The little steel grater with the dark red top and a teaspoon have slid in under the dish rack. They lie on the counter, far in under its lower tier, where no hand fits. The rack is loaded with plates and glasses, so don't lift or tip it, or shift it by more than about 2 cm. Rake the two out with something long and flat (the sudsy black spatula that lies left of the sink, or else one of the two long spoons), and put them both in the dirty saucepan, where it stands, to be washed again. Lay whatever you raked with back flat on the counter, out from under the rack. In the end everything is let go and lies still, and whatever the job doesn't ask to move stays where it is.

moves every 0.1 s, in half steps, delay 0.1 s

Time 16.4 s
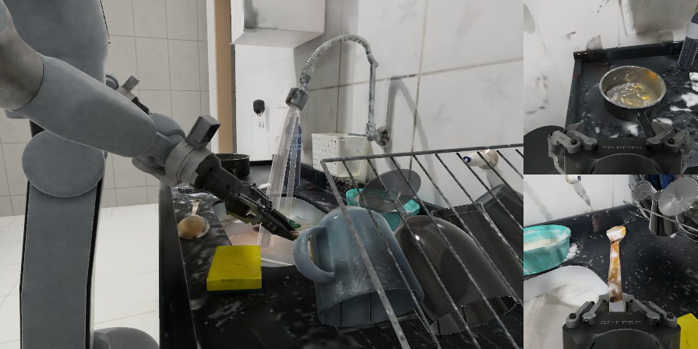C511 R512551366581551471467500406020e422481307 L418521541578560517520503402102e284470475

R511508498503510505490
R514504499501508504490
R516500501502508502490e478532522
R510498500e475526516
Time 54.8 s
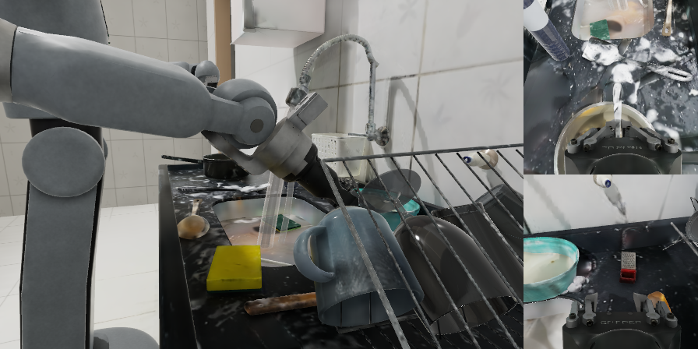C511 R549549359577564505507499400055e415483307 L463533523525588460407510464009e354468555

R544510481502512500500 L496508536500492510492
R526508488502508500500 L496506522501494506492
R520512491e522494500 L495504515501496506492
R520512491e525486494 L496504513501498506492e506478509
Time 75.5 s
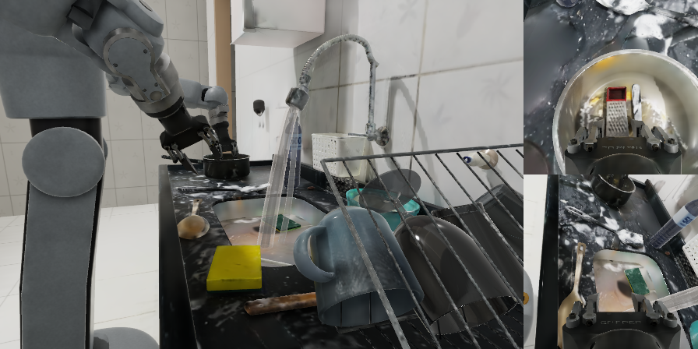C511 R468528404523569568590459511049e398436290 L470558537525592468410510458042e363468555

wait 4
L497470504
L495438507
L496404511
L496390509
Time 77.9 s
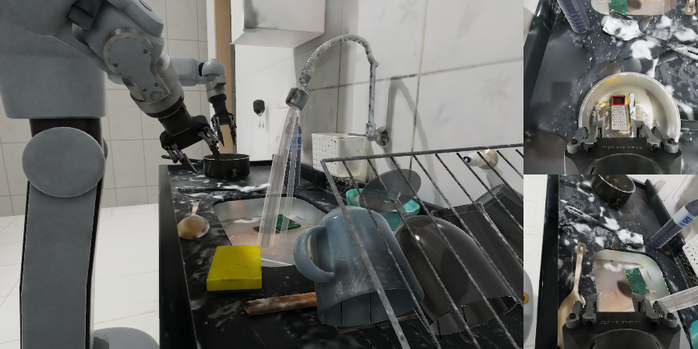C511 R468528404523569568590459511049e398436290 L468532539525592468410510458042e359458560

hold
hold
hold
hold
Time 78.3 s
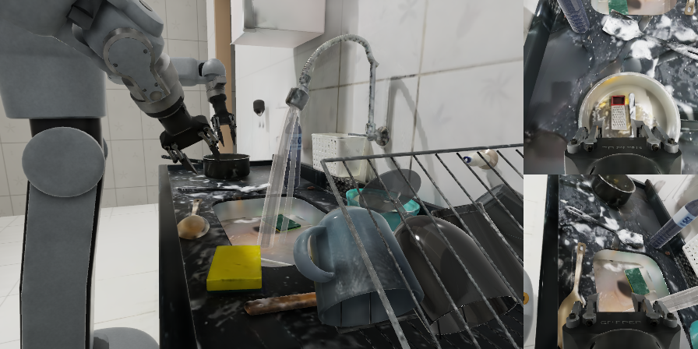C511 R468528404523569568590459511049e398436290 L468532539525592468410510458042e359458560

done
